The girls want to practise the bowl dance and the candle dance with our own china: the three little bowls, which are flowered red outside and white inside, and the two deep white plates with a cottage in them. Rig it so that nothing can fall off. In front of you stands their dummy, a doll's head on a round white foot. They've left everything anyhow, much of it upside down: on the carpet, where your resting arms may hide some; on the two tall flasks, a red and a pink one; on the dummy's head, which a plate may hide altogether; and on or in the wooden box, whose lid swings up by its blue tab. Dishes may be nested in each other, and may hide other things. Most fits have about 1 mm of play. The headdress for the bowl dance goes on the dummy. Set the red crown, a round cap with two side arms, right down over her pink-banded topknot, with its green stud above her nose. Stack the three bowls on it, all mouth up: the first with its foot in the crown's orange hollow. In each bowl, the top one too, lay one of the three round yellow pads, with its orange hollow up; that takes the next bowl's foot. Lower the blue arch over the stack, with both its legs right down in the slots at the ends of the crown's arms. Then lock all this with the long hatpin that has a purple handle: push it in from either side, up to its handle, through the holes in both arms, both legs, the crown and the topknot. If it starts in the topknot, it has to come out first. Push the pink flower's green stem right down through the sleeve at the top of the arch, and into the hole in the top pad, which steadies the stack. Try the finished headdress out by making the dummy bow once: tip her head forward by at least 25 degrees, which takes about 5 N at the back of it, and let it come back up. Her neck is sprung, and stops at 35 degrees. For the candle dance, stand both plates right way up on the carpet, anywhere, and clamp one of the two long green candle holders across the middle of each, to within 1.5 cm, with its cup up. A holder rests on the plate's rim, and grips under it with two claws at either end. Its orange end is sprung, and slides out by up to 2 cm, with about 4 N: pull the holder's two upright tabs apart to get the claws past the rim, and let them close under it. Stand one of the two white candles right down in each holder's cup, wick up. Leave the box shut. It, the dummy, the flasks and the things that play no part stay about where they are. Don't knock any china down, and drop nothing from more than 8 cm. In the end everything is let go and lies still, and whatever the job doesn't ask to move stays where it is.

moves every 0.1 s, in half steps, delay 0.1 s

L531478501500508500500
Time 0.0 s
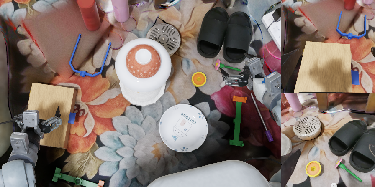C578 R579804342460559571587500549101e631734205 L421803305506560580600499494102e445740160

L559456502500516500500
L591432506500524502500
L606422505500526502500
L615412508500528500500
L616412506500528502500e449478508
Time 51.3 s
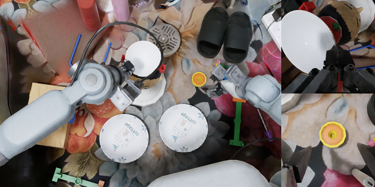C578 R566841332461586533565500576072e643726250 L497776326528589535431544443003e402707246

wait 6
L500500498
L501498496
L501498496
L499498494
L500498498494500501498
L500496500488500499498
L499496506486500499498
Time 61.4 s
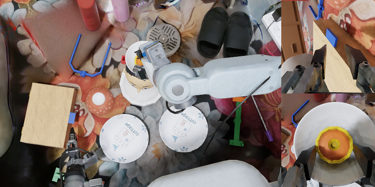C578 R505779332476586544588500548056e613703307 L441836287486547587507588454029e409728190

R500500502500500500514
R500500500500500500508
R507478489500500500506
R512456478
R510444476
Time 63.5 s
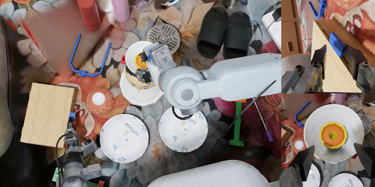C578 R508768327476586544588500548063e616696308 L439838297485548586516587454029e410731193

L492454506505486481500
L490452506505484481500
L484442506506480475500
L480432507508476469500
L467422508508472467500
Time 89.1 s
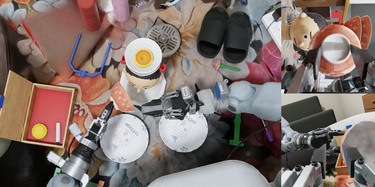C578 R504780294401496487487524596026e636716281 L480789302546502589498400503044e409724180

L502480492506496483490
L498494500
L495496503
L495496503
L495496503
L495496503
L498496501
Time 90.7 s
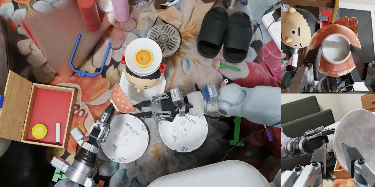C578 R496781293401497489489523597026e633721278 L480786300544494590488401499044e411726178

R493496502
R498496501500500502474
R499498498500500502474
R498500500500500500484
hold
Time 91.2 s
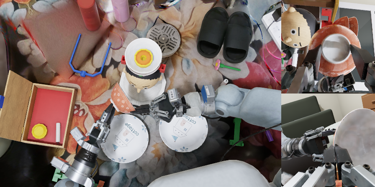C578 R494780293401496489488524596003e633724276 L480786300544494590488401499044e411726178

hold
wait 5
L500500500500500500516
L500500500500500500516
L500500500500500500514
L500502500500500500505
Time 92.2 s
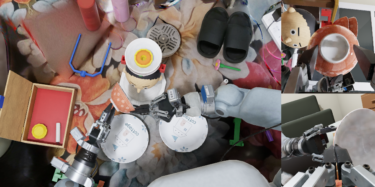C578 R494781293401497489489524596003e633724276 L480785300544494590487401499056e411726178

hold
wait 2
L490504475
L479504452
L475510444
L476510449
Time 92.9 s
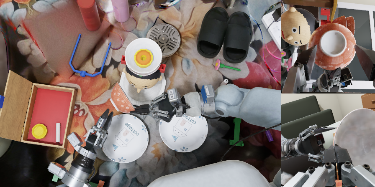C578 R494781293401496489489524596003e633724276 L478785294544493590487401498059e410723176

L484508471
L494506490
hold
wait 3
R492474498511496488498 L482514498500514516500
R486448497524490477497 L466528498503528532500
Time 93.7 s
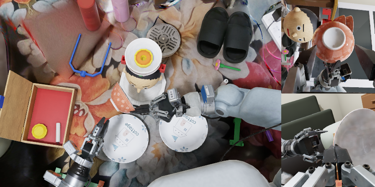C578 R494781293401499488489523597003e634722276 L475787289546494589489401499059e408719176

R480406499536484470498 L440540502505538547500
R473390493542482465498 L434548502504544552500
R478386499544480463498e523432524 L425550502505546557500
R484396498544478463498e507446529 L427548503505546555500
R499412520546480464498 L425550502505546555500
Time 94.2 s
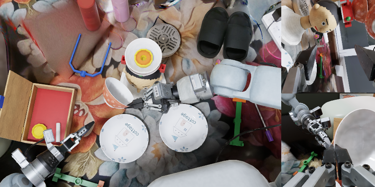C578 R491763294409537480477496597003e640705283 L461797288573517566530405491059e398710185

R512428534546480462498 L425548504505546555500
R532452555547482460498 L424544506505546555500
R541464568546482462498 L426542507506546553500
R557482586544482461498 L426542507506546553505
R567494595543482459498 L428542507506546553505
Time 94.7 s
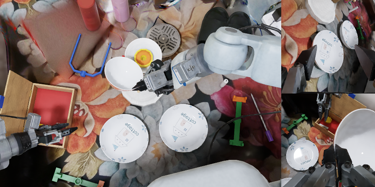C578 R499751306433573489454471584003e637692293 L443809287577555532564431466060e394706196

R567502595540486462498 L432540508506546553500e498506534
R558502582535488467498 L437542505506546553500e500506533
R537524550522492479498 L438538508506546551500
R518542527511496488498 L439540506506548551500
R510534509 L441542504506548551500
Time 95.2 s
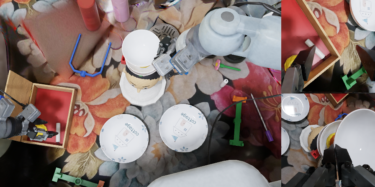C578 R513753325456590506436464568003e633682299 L424821287549587507568467434063e393706205

R503512503 L442542502506548553500
L444542503504548552500
L446544501504548550500
L469554501502532533500
L488564497500516516500
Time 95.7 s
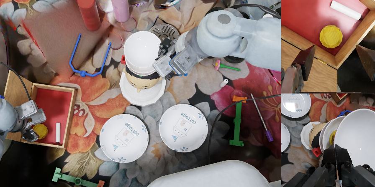C578 R513756325458590507435465567003e632682300 L408833288505600500542498409063e393708212

L492542498501506506500
L493516494
L497504497
hold
hold
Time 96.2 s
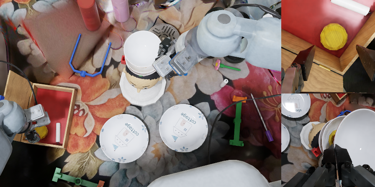C578 R513756325458590507435464567003e632682300 L407839288501600500538500407063e395711214

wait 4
R502514500501500502498
R502530500
R503534495
R501528494
R500514498
R501506496
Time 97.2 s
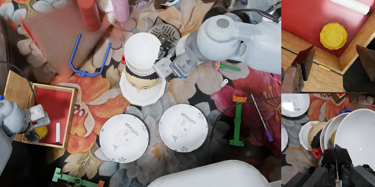C578 R514761326457590508436463567003e633684299 L407839288500600500538500407063e395711214

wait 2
R499504496
R499506496
R499508496
R499508496
R499508498
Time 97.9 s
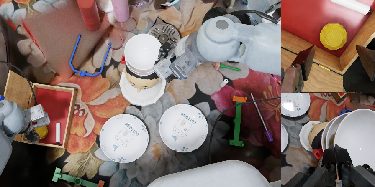C578 R513763325457590508436463567003e633685299 L407839288500600500538500407063e395711214

R500508498
R500506498
hold
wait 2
R500502498500500500514
R500500500500500500513
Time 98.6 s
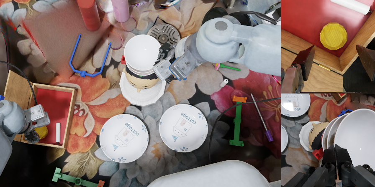C578 R513764325456590508436463567003e633685299 L407839288500600500538500407063e395711214

R511478497500500500511
R522454495
R523440497
R521442497
R513466499
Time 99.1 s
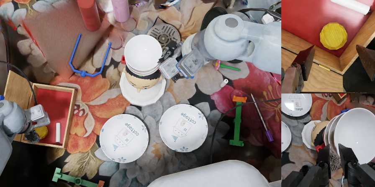C578 R518756324457590507436463567014e636682296 L407839288500600500538500407063e395711214

R504486501
hold
hold
L498524501
L498548501
L497552495
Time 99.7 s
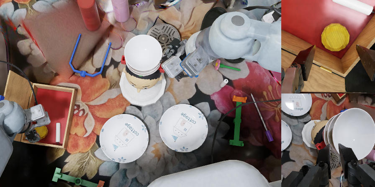C578 R519753324456590508436463567014e638681295 L407842289501600501537500407063e396713215

L495546495498498501500
L494534499
L498526500
L496522499
L498522500
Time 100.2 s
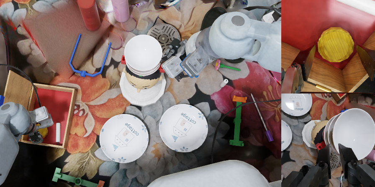C578 R519753324456590508436463567014e638681295 L407852288500600500538500408063e399718218

L499514498
L499504498
hold
hold
L498500500500500500460
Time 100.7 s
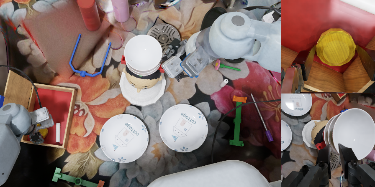C578 R519753324456590508436463567014e638681295 L407854288500600500538500408063e400720219

L498500500500500500460
L500500500500500500460
L500500500500500500460
L500500500500500500460
hold
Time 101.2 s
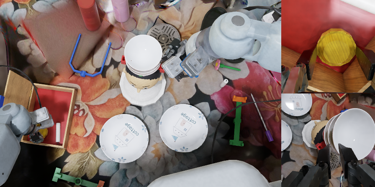C578 R519753324456590508436463567014e638681295 L407854288500600500538500408056e400719218

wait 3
R493504488484508506500 L503468505
R488508474466514512500 L505436512
R489516470451522515500 L514414520503498495490
R485518468444526517500 L523408524506498491490
R483520467441526521500 L555410511512494474490
R486522466439526520500 L586414503518490459490
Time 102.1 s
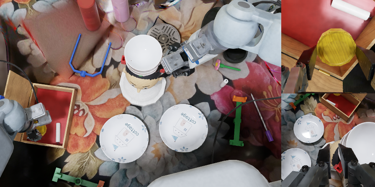C578 R514755314444581482451485586014e638686293 L411838289506600501540499408056e395711213

R488526466440528518500 L597418489520488451490
R486528466440528518500 L606418487522488446490
R486534464440526518500 L607416485522486446490
R486538464440526518500 L603416482521486448490
R485544461438526518509 L605416483519486447490e497466454
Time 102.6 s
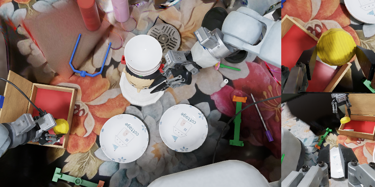C578 R509759303424550460470528591014e640697288 L437816288549584523550495413056e391698198

R485548459438526518509e495570468 L605418483520486445490e501476463
R486556457438526518516e493576463 L605418483522486446490
R486556457438526518512 L602420478519486447490
R486560457438526518518 L604420478520486445490
R486564455438524518513 L606420479520486445490
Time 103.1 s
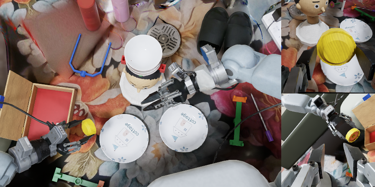C578 R504768293408511462480570569033e637713280 L463793285577544545556485419056e391693190

R487570453438524518519 L587438482515490456490
R486572455438524518513 L567452486511492466490
R483572453438524518520 L532474495506496483490e513526482
R477568453438524516514e454588421 L512494495e510514484
R461542466461516509509e461564439 L497496505
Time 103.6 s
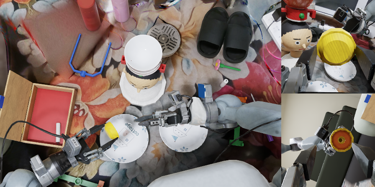C578 R498781283403477487475593527060e629732269 L480782281583515554556477421056e393700187

R445514480483508504500 L499496504
R463494501
R488498497
R502504499
R500504498
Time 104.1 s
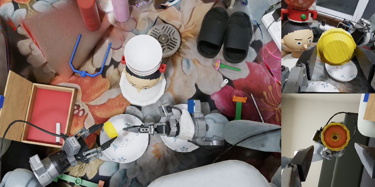C578 R491784279404473495472595516065e623741262 L479781281583515554556477421056e394701187

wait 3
R477498501502500500500
R456492504504500499500
R454486501
R467486502
R474490498
R474490498
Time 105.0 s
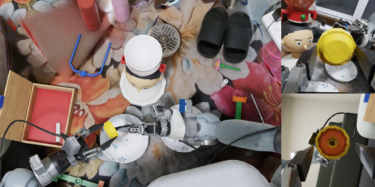C578 R483783279404474495473595518065e619743263 L479781282583515554556477421056e394701187

R484492500
R494494501
hold
hold
R500498502500500500460
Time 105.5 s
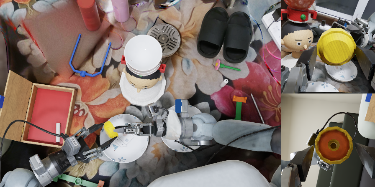C578 R480782279404474495473595518065e618744263 L479781282583515554556477421056e394701187

R500498502500500500460
R500500502500500500460
R500500502500500500460
R500498502500500500460
hold
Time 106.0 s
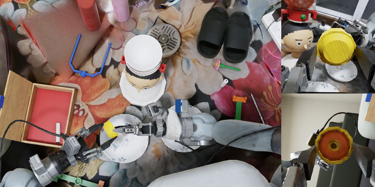C578 R480781279404473495473595518056e618743263 L479781282583515554556477421056e394701187

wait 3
L500500500500500500516
L500500498500500500516
L500500498500500500514
L500502500500500500505
hold
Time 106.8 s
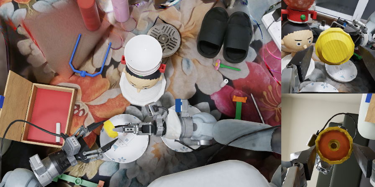C578 R480781279404474495473595518056e618743263 L480781282583515554556477421070e394700186

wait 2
L477496484
L456492471
L446496466
L454496468
L474500481e498486489
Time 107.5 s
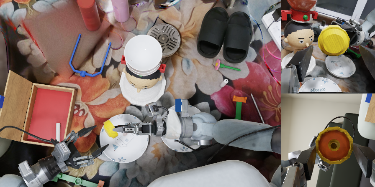C578 R480781279404474495473595518056e618743263 L472779277583514554556478420071e392695186

L492504492e502500490
L498500500
L500500500
hold
R523476508516490494490 L488522526489490502500
R546452515534482488490 L477546550478478505500
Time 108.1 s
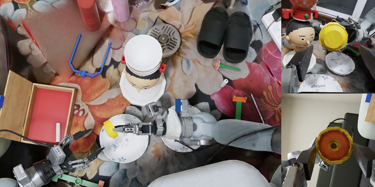C578 R481781279404475493474595519056e620741265 L469780275582516555557476422071e392694185

R567420539549476483490 L467562576470470511500
R574404535557470479490 L464570588468468515500
R577398539561470478490 L464568596467472517500
R571400538559468479490e561392529 L465570594467476517500
R559414545559468479490e536412529 L461566600470478521500e520568517
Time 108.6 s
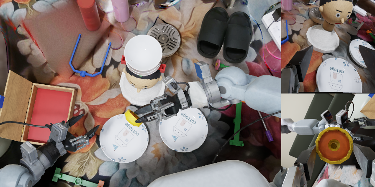C578 R500764286407504464483582555056e637717277 L461800294563544564578465448071e394701187

R547424559561470480490 L460570597469482525500e526580529
R532438570561470478490 L457568599471486528500
R522450578561470478490 L454570602470488530500
R503464587559470479490 L455570600473492537483
R493474595559470479490 L457572599474496541483
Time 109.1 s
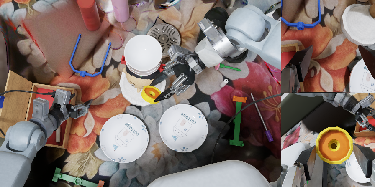C578 R511751302425547453476548585056e638699288 L450820316539575553591474469069e401720200

R483486603559470477490e434440585 L460574595475500543469
R478490606559470477490e426430583 L461576593477502544478
R478496598553472478490 L473570568485500527486e524498629
R481496588546476480490 L483560543492500515500e520494585
R488518559530484487490 L483540512496500507500
